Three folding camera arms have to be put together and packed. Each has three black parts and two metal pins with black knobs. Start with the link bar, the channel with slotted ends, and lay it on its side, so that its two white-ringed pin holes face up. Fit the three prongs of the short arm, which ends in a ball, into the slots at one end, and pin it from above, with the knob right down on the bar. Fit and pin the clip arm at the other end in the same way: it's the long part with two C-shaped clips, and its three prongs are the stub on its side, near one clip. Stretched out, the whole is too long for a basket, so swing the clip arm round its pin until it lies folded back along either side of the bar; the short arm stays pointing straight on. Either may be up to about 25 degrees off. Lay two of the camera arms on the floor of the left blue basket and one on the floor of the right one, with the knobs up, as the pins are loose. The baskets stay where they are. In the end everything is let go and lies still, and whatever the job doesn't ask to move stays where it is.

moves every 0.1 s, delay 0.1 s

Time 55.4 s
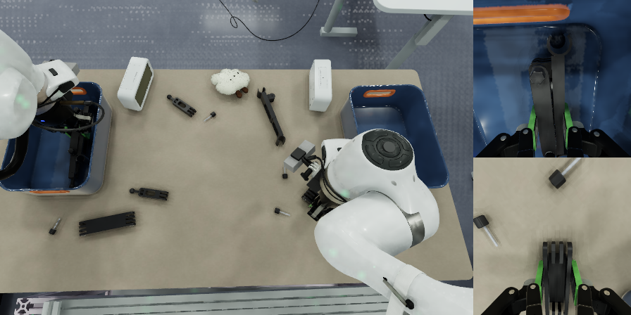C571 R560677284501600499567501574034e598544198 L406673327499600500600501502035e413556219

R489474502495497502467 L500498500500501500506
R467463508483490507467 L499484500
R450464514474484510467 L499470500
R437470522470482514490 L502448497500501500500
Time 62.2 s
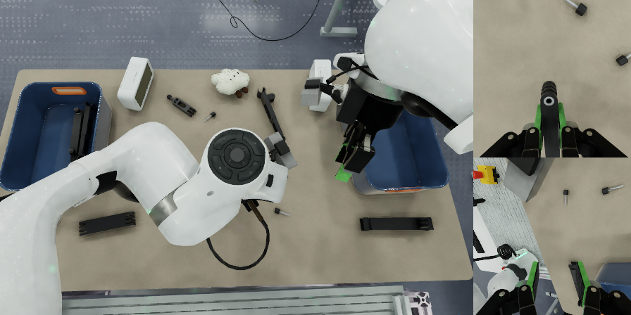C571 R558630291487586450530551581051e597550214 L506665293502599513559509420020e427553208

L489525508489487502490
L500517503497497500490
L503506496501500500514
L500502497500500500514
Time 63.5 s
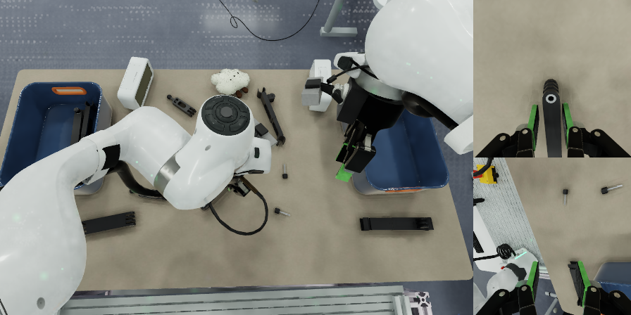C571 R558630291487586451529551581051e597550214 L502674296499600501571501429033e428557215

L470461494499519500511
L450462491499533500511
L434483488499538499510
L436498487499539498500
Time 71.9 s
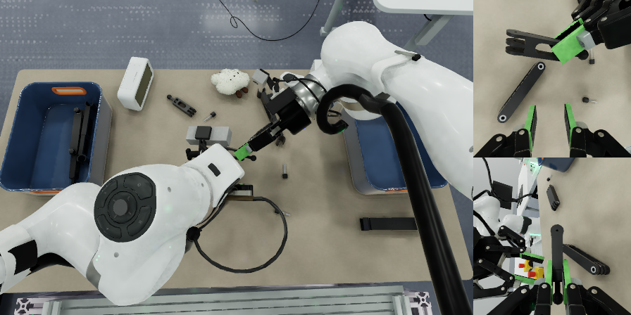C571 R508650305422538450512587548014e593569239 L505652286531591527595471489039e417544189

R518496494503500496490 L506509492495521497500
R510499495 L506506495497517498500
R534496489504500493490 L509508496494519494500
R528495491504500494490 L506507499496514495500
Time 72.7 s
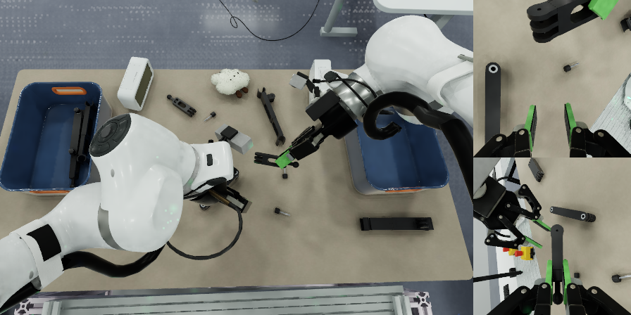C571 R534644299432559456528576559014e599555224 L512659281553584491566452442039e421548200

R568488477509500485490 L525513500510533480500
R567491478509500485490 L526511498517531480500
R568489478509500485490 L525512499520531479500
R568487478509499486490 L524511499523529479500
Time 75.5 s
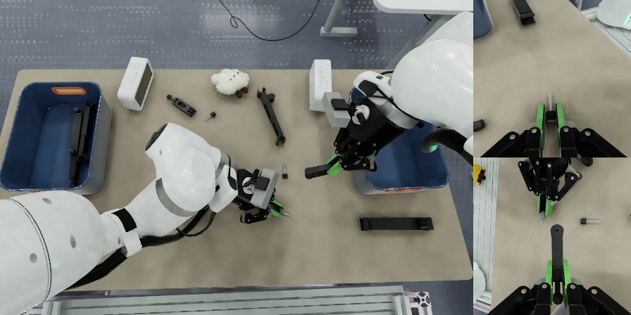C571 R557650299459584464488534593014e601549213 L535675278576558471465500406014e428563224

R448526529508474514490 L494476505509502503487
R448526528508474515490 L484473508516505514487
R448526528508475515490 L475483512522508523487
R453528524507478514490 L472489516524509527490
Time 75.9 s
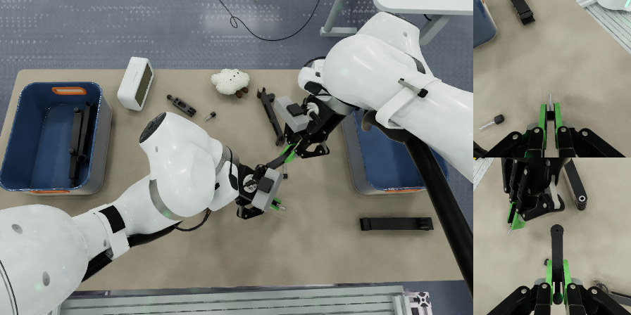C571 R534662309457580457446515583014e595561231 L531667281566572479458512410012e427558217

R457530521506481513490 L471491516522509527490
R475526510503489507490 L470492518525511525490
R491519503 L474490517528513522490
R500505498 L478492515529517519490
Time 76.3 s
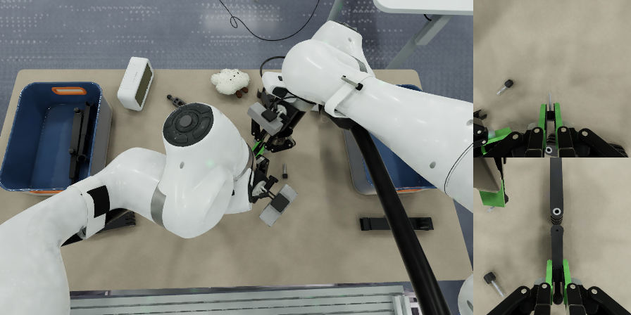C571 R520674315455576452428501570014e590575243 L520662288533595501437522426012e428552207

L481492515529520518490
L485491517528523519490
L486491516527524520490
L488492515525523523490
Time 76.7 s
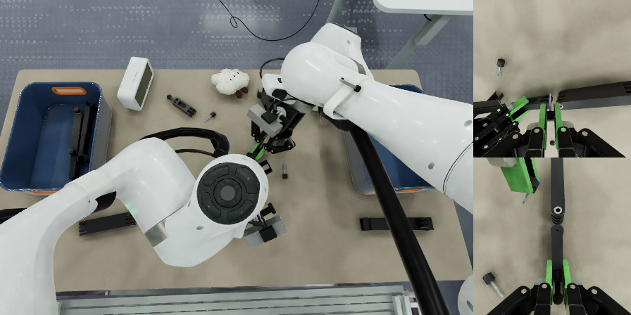C571 R520675315455576453428501570014e590575243 L512659295511594533411524462012e428550200

L487492515524522525490
L490501511516513519490
L495510507508505510490
L497511504502502504490
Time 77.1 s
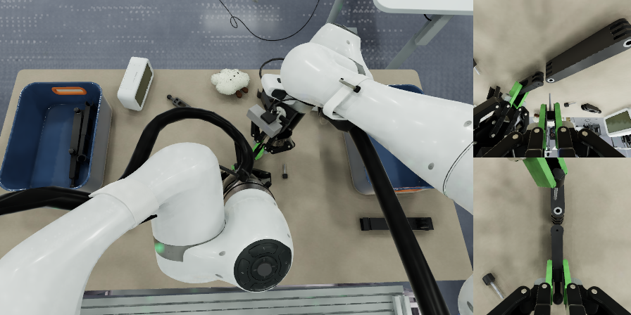C571 R520675315456576453428501570014e590575243 L508657299495582556401501490012e429550199

L499503503
L501497499
hold
hold
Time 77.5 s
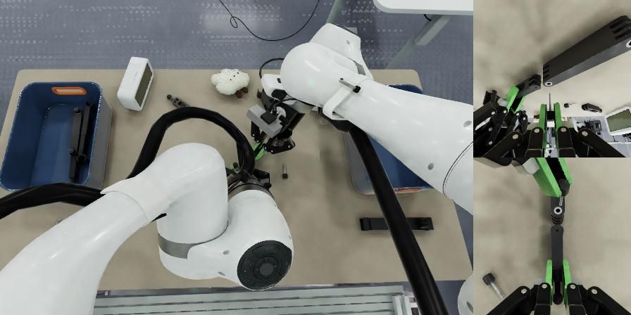C571 R520675315456576453428501570014e590575243 L507659300494581558400499491012e431550200

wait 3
R499501500 L500500498
R497502501499498501490 L499500496
R496502499 L499500497
R496502499
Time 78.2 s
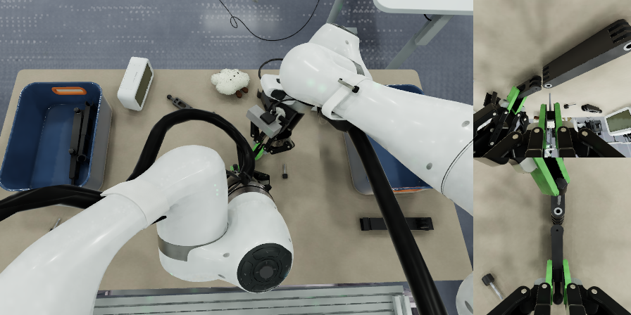C571 R519675315456576452427501569014e590575243 L507659299494582558400499491012e431550199

R497500497
R496500497
R497501497
R498501499
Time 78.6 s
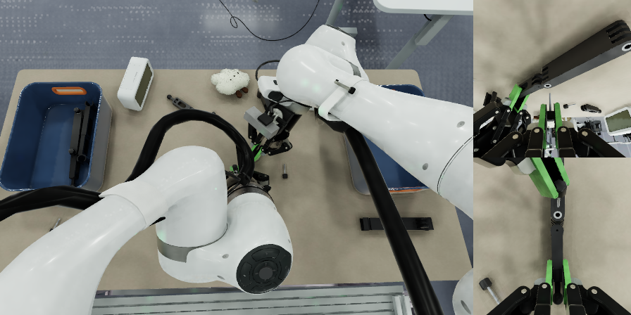C571 R518675313456575451427502568014e589576243 L507659299494582558400499491012e430550199

R498500499
R498500498
R496501497
R496501496
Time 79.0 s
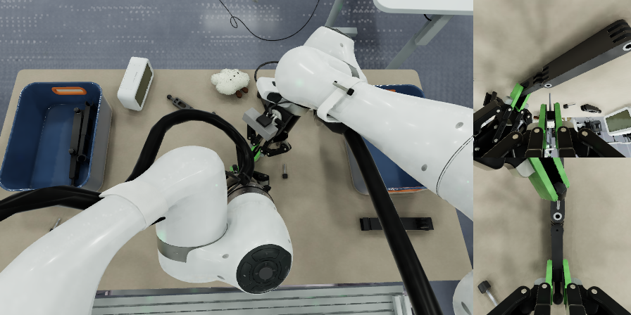C571 R518676313456575451427502568014e589576243 L507659299494582558400499491012e430550199

R495501496
R495500495
R494500494
R493500494
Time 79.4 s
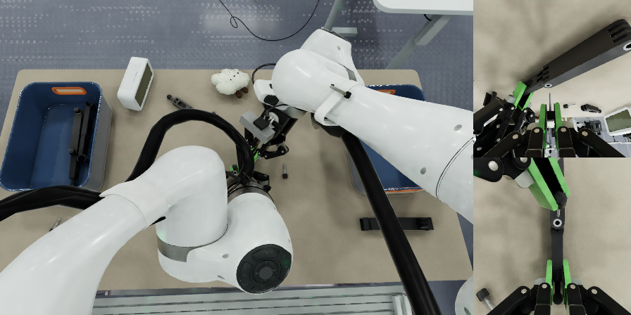C571 R516676311456575451427502568014e589575242 L507659299494582558400499491012e430550199

R496500496
R498501499
hold
hold
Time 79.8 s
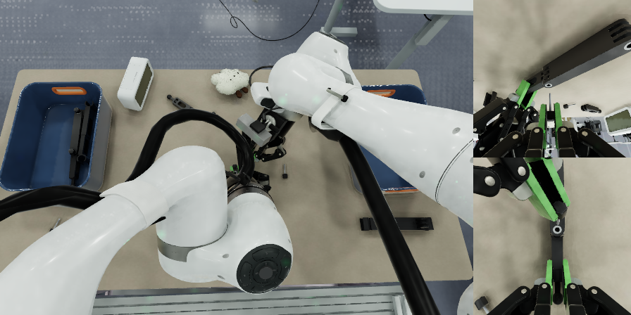C571 R514676310456576451427502568014e588574242 L507659299494582558400499491012e431550199

L501504500
L501507500
L501509500
L501507500
L500505501
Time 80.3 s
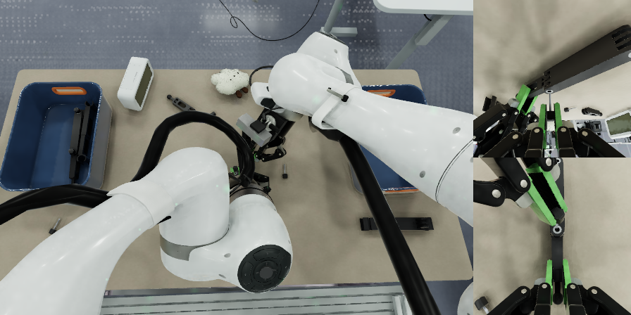C571 R514676310456575451427502568014e588574242 L507662299494582558400499491012e432551200

L500504500
L500505500
L500506500
L500506500
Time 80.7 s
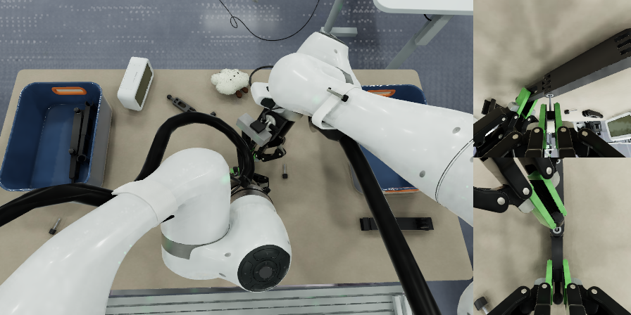C571 R514676310456575451427501568014e588574242 L507664299494581558400499491012e432551201

L500507500
L500504500
hold
hold
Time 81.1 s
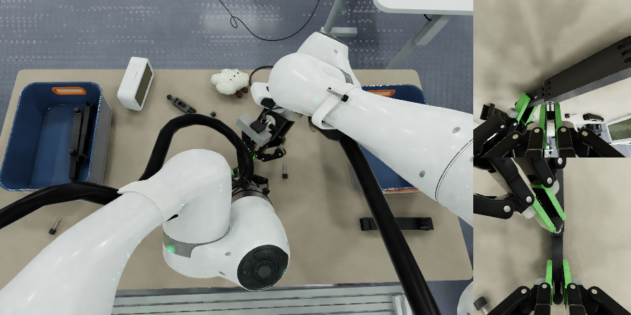C571 R514676310456575451427501568014e588574242 L507666299494582558400499491012e433552202

hold
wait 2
L499501499
L500504500
L500505500
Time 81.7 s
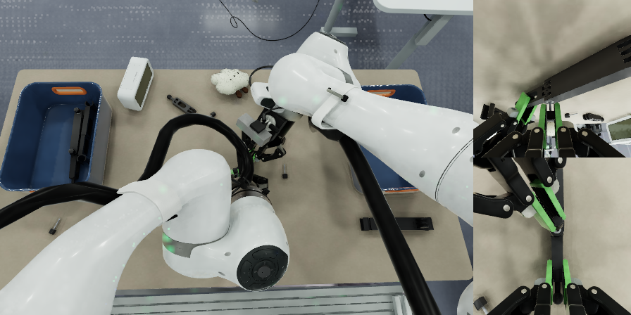C571 R514676310456575451427501568014e588574242 L507666299494582558400499491012e433552202

L501506501
L501504501
L501502501
L501501500500500500515
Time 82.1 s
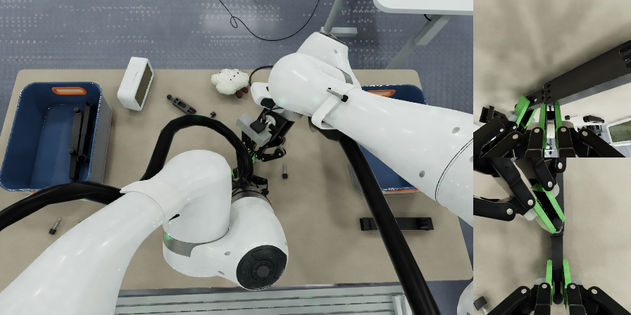C571 R514676310456575451427501568014e588574242 L507667299494582558400499491012e434553202

L501501499500500500515
L501498499500500500515
L500496498500500500508
R500500500500500500514 L499496499
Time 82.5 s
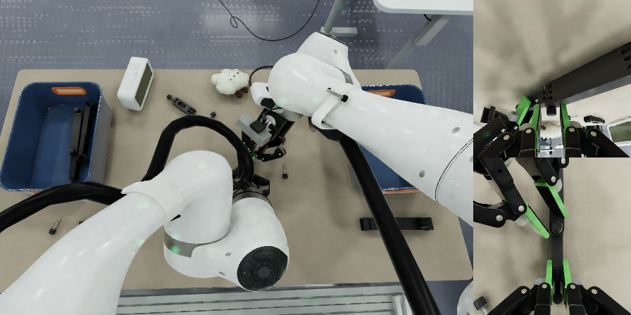C571 R514676310456575451427501568014e588574242 L508667299494582558400499491027e434553202

R500501500500500500513 L498498498
R500499500500500500513
R500494499500500500506
R502476502500502500500
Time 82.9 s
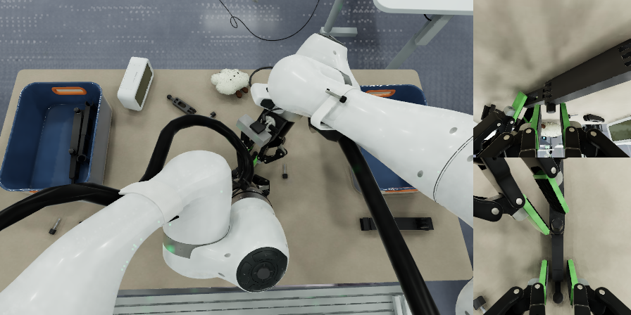C571 R514677310456576452427501568027e588574242 L508667299494581558400499491027e433552202

R504463503499503499500
R510467509499516489500
R514482514499529479500
R514497514501534477508 L500485494
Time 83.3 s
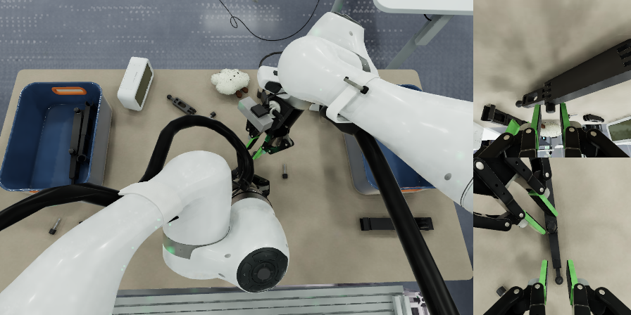C571 R518666314457580459441510580027e589569238 L508666299494582558400499491027e433552201

R512500511501535480508 L501470488500499499500
R515502514501537483506 L496471502497484486500
R515501514502538485500 L490486520494470474500
R513499514504539487500 L488507538492466470508
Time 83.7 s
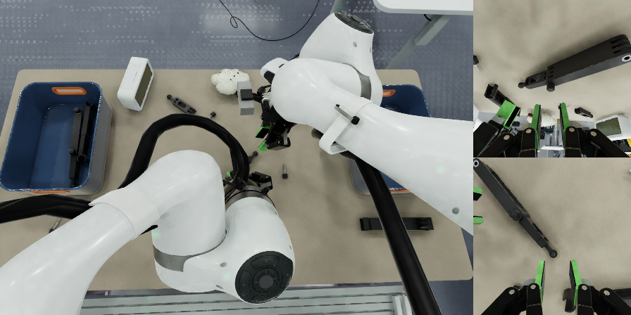C571 R523666321466592481496518598035e587562229 L507656298496583555404513474027e429549198

R514499513505540489500 L491512538492465471508
R515500512506540492500 L493512535490465473506
R516501514507540494500 L492510537489464473500
R515500514508540497500 L490510539488463474500
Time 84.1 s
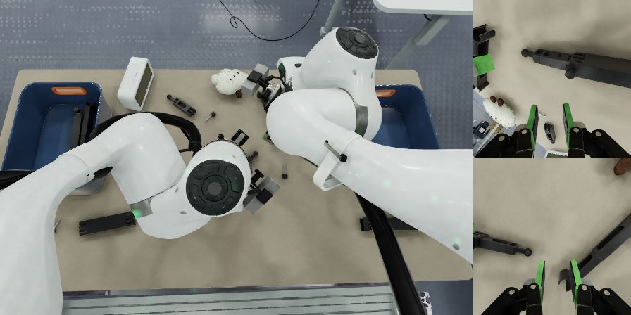C571 R529666328476597506555508583035e584558223 L501660313506589545444540428035e429552206

R514499513509540499500 L492512537487463476500
R515499512509537501500 L499507521492480487500
R513499511510534503500 L501502507498496497500
R508499506506518502500 L499503512494483490500
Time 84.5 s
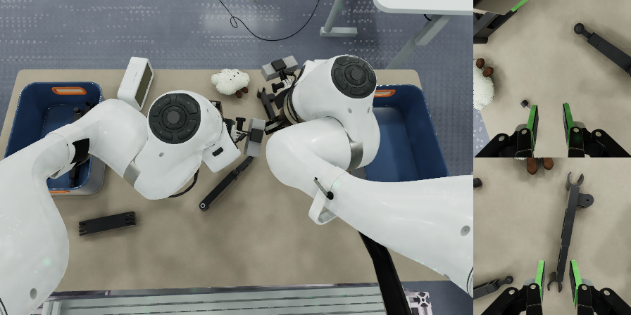C571 R534667334486594530591501541035e582556218 L497664325514592537488539409035e429557215

R504499500502505500500 L491508530487466481500
R501497499 L486512544484462479500
R501496500 L493512540483462480500
R501498499 L498507529485470485500
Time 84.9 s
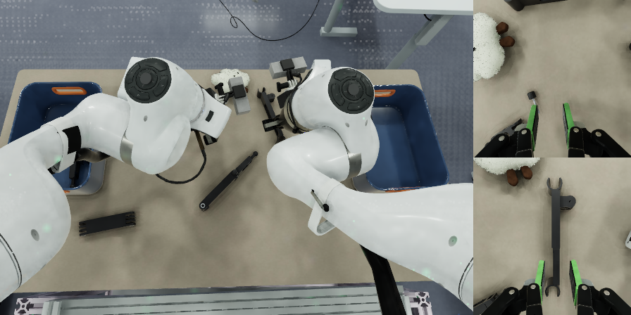C571 R536667335489593535595500532035e581556217 L493667337522593529541519410035e429562222

R501498499 L496506524488478489500
L498503513494489495500
L501501505
L503500499
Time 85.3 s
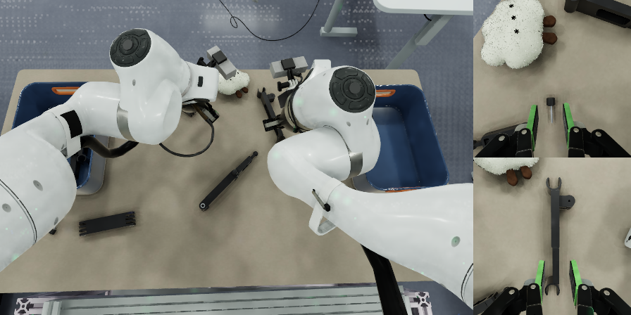C571 R536666335489593535595500531035e581555217 L491669345528593524564500423035e428568229

hold
L497500501
L499500501
hold
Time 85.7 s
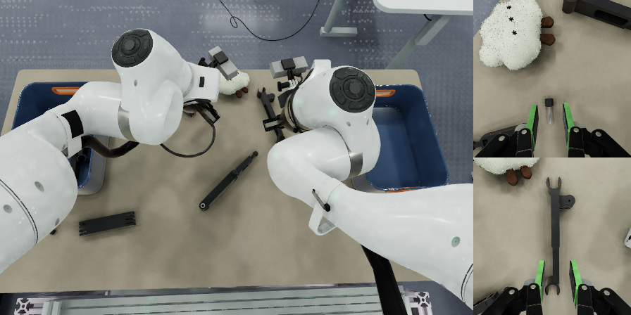C571 R536666335488593535595500531035e581555217 L491669344528593524564500423035e429568229

hold
L503509504
L505517507
L505520507
L503515504
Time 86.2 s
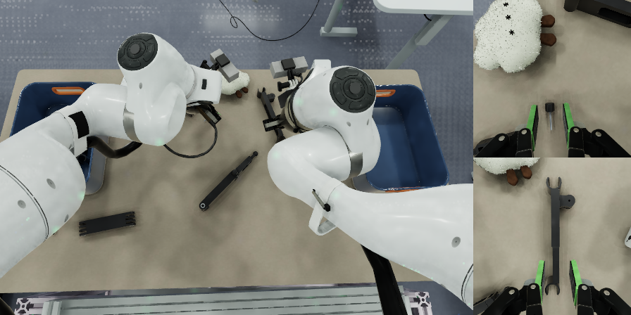C571 R536666335488593535595500531035e581555217 L492674346527593524564501423035e430570230

L500505501500500499464
L500502500500500499464
L500501500500500499467
L501501500500501500477
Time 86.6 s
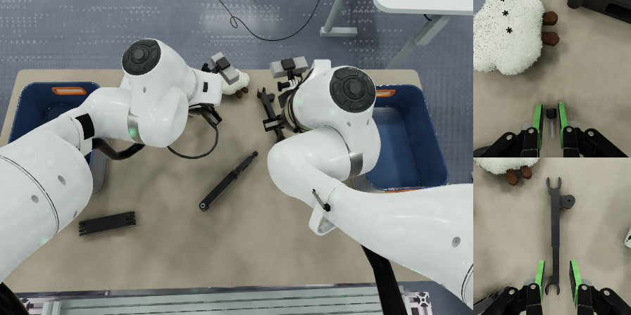C571 R536666335488593535595500531035e581555217 L492676346528593524564501423018e430572231

L499490496500500500487
L496480492500500500487
L481480470500498500487
L467489452500496500490
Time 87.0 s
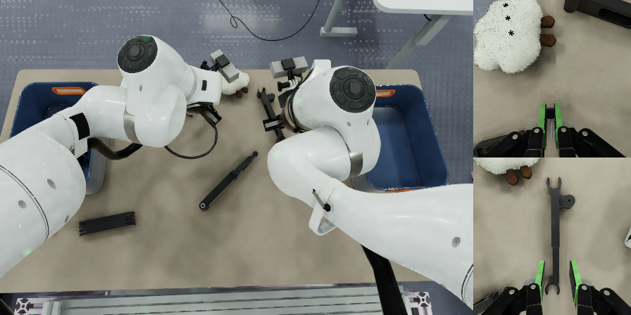C571 R536666335488593535595500531035e581555217 L491671344528593524564501424012e428568228

L460499442500495500490
L464499444500496500490
L469505451500496500490
L470511455501496499490
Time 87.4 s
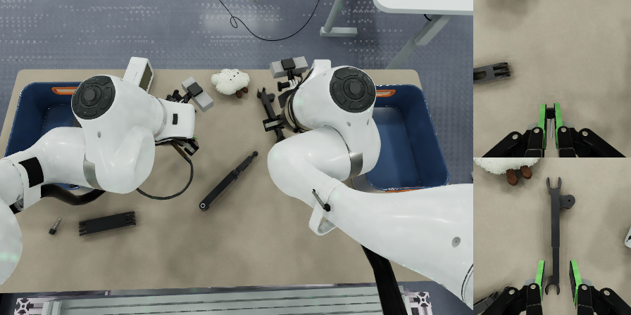C571 R536666335488593535595500531035e581555217 L477670322526593525569500428012e421554213

L483517474
L495516492
L504510504500501500514
L502505503500501500514
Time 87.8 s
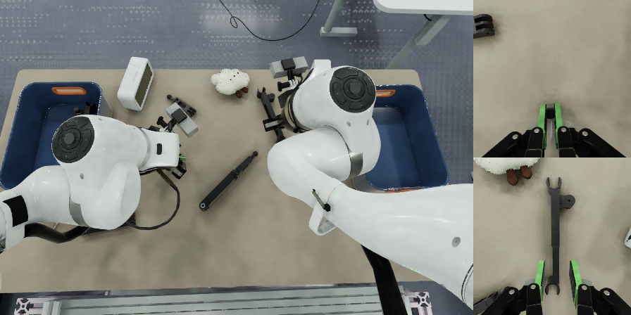C571 R536666335488593535595500531035e581555217 L471676312525593527571501430012e419550208

L500499500500500500514
L499499499500500500507
hold
hold
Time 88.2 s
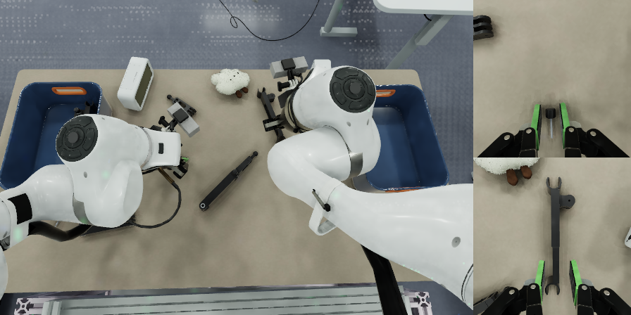C571 R536666335488593535595500531035e581555217 L472676313525593527571501430026e419551209

hold
L500499500
L500497500
L500489500496500503500
L500481500493500507500
L500483502485499516509
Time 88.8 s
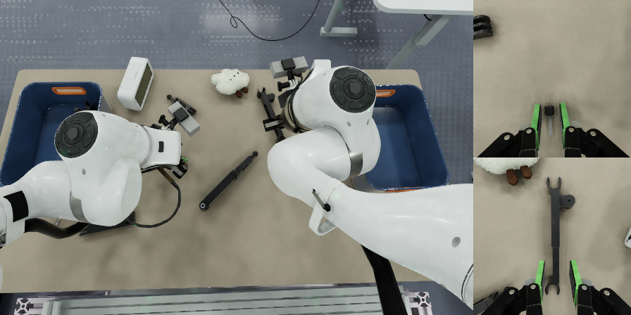C571 R536666335488593535595500531035e581555217 L471674312523594524571500429026e420551209

L501492502480499522509
L501499505477499525507
L503499507478499524500
L501497505478500524500
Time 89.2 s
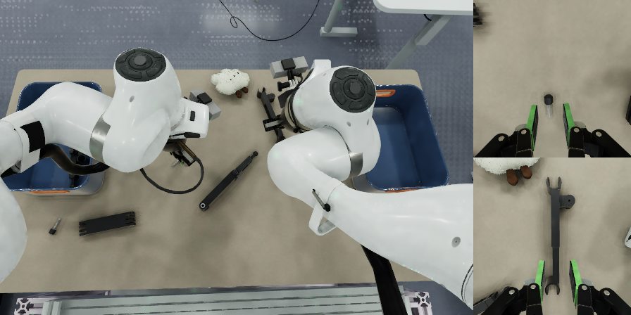C571 R536666335488593535595500531035e581555217 L471670312494600495571500430035e426558217

L503496506481500521500
L503497505486499515500
L501498504494499507500
L500498502
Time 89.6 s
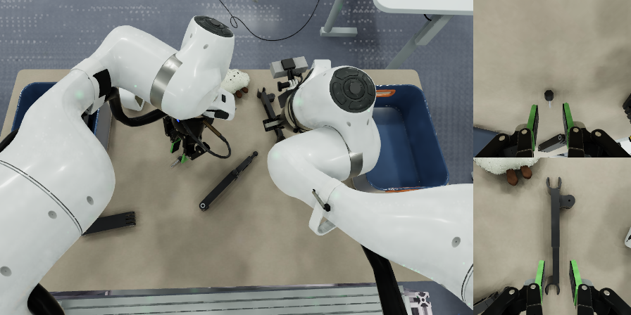C571 R536666335488593535595500531035e581555217 L472670313471591471571500430035e437576231

L499498499
hold
L501502501
hold
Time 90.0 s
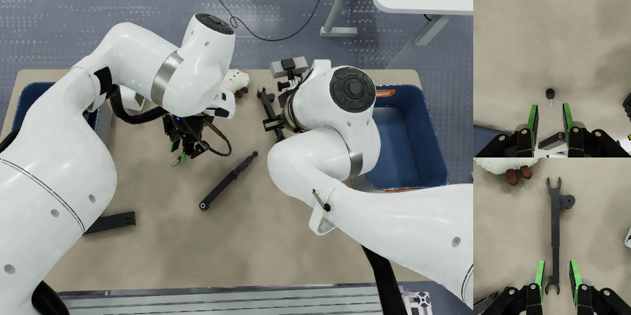C571 R536666335488593535595500531035e581555217 L471669313471591471571501430035e437577232

hold
hold
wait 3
R498512503 L498509498
R496523506 L497518497
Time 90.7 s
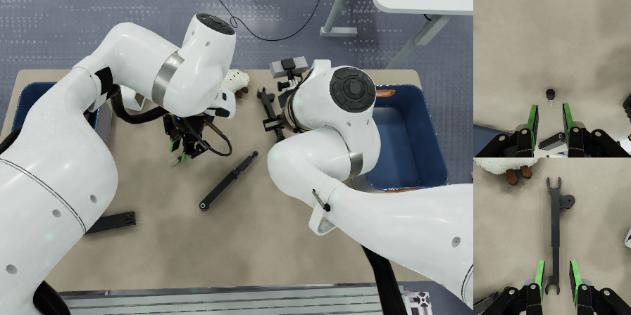C571 R536667335488593534595500531035e580556217 L471670313470591471571501430035e438577232

R496527507 L498520498
R498521505 L499514499
R500508502500500500465 L500505500500500499464
R500503501500500500465 L500503500500500499464
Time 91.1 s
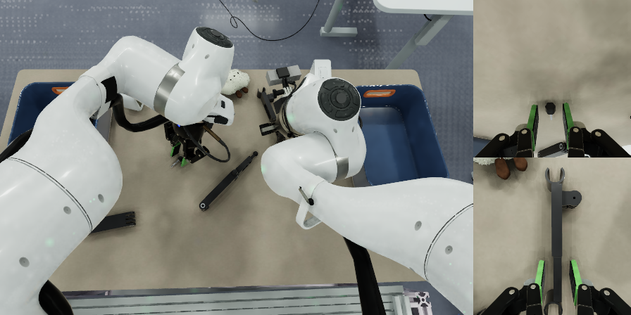C571 R535676336489593534595500531034e577560221 L471676312470591471571501430034e438578232

R499502501500500500468 L500501500500500500467
R499502501500500500477 L501501500500500500477
R498486499500499500487 L501501500500500500487
R497471497500497500489 L500501500500500500487
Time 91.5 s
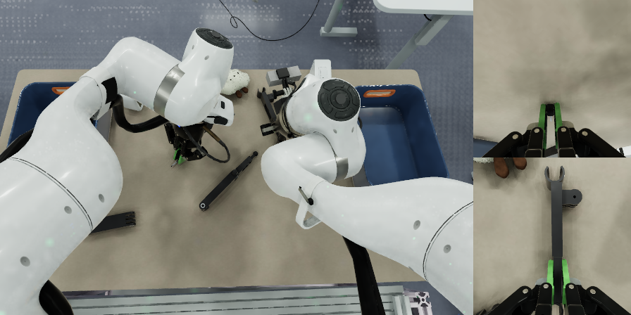C571 R535676336489593534595500531011e578559220 L471676312470591471571501430012e438578232

R490448488498489499489 L496487497501500499487
R485438481497482498489 L491473495
R480434479496479499490 L471459486498508490490
R482436481497478500490 L454458477494517482490
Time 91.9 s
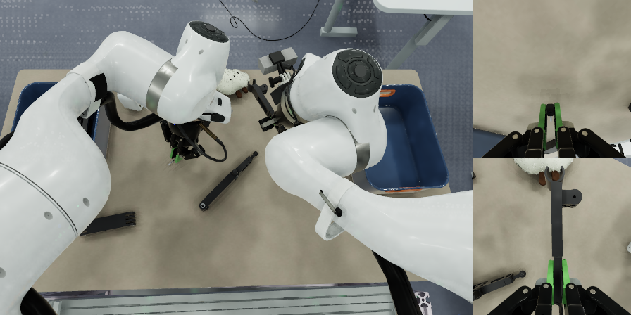C571 R530654331484594530587499549011e584552213 L468669311472592472570499428012e434572229

R483440478497477501490 L447464471493521474490
R481442472497476501490 L454466470493524471490
R477460456496470501490 L482480475492525469490
R474476445496464502490 L502490480491525467490
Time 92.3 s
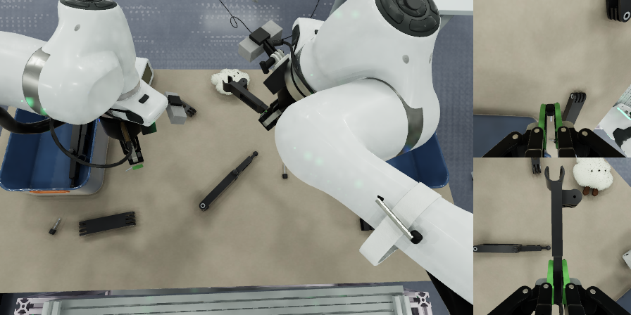C571 R522629319475595518563502577011e591547204 L450653300498595468537471412012e418554215

R474495437498463503490 L523501485492524466490
R476499437500464504490 L529502486493522466490
R475508436501466505490 L539502482495519464490
R474514439501468506490 L545503479495516463490
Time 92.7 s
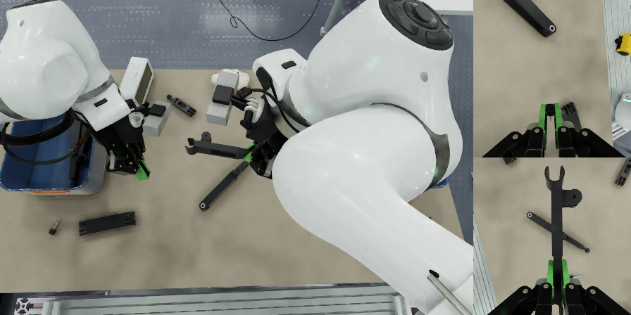C571 R511626293466594499513506599011e595543195 L458652293530584454485457411012e413554216

R482538457502478504490 L550504477497516462490
R489557473502488502490 L550504477499517463490
R494571487503494500490 L530502487500509479490
R492569491503496499490 L508500497500502495490
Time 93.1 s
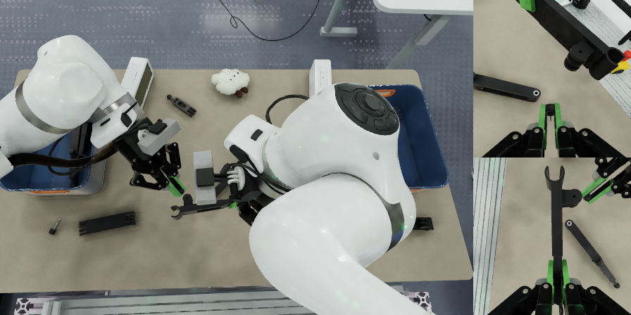C571 R505643276464593490484504599011e595543193 L478654284555560442446472420012e412558222

R495564497503498499490 L513497495503506484490
R498563499 L529501486504514467490
R501545503 L526516489502509473490
R501526504500499501490 L510519498501503488490
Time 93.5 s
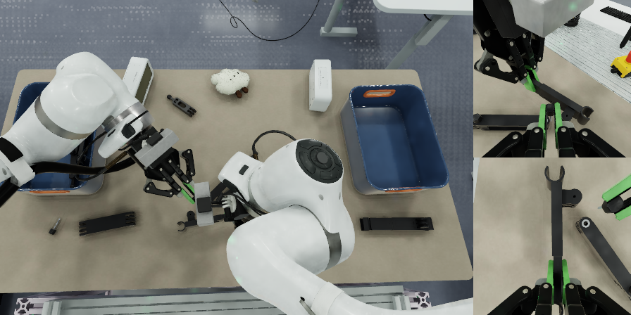C571 R504670274465593491481502598011e587546200 L486656280564545437432494427012e412561226

R500505503 L502504501502501496490
L502498499
hold
hold
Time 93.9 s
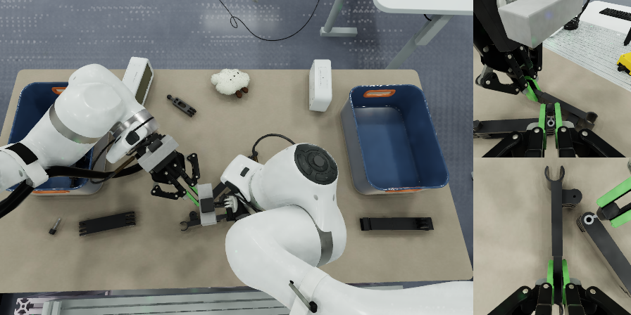C571 R504674274465593491480502598011e585548203 L488659280565541437430500428012e411564230

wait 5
R503502501500500499490
R507504502501501498490
R508503504
R506501504
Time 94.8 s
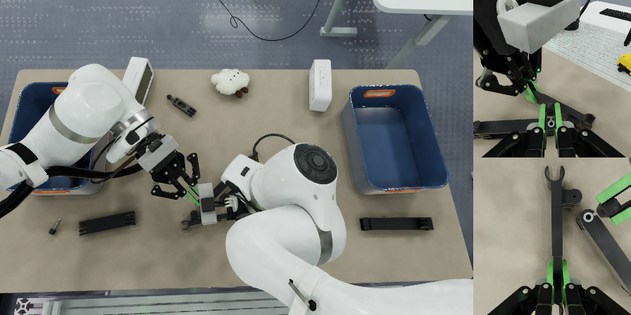C571 R505675275465593492481502598011e585548203 L488659280566541437430500428012e411564230

R504500503
R504500503
R504501502
R503501502
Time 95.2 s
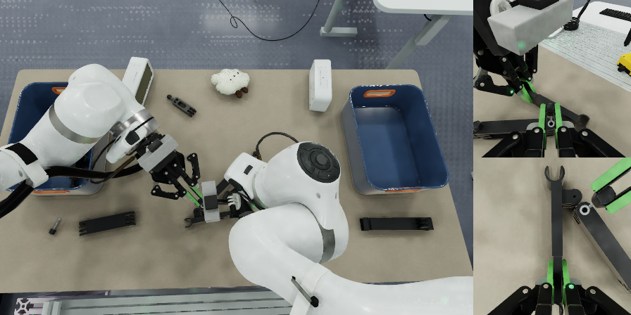C571 R507675277466594492481501598011e585548203 L488659280566541437430500428012e411564230

R502501502
R502501502
R503500502
R504500503
